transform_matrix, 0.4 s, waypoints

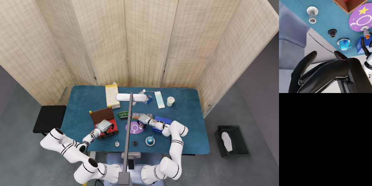R 422 -75 55, -43 38 -82, 67 74 -1, 41, tips -24 99 118, -42 131 139, -43 79 93, -54 79 74, -68 84 61. L 324 181 182, -26 -61 -75, 88 -47 8, 32, tips 31 93 119, 53 123 136, 49 78 87, 63 78 74, 72 83 55. Camera -123 -33 1402, 56 -2 -83, 0 -100 2
right matrix: -0.602 0.670 -0.434 0.422 0.554 0.742 0.378 -0.075 0.576 -0.013 -0.818 0.055; gripper: 0.041; thumb: -0.024 0.099 0.118; index: -0.042 0.131 0.139; middle: -0.043 0.079 0.093; ring: -0.054 0.079 0.074; little: -0.068 0.084 0.061
left matrix: 0.399 0.878 -0.264 0.324 0.636 -0.472 -0.611 0.181 -0.661 0.076 -0.746 0.182; gripper: 0.032; thumb: 0.031 0.093 0.119; index: 0.053 0.123 0.136; middle: 0.049 0.078 0.087; ring: 0.063 0.078 0.074; little: 0.072 0.083 0.055

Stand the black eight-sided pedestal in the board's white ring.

right matrix: -0.604 0.671 -0.430 0.424 0.553 0.742 0.380 -0.073 0.574 -0.008 -0.819 0.083; gripper: 0.048; thumb: -0.024 0.099 0.117; index: -0.042 0.130 0.139
left matrix: 0.514 0.782 -0.352 0.307 0.595 -0.621 -0.511 0.118 -0.618 0.053 -0.784 0.147; gripper: 0.044; thumb: 0.032 0.092 0.121; index: 0.053 0.125 0.136
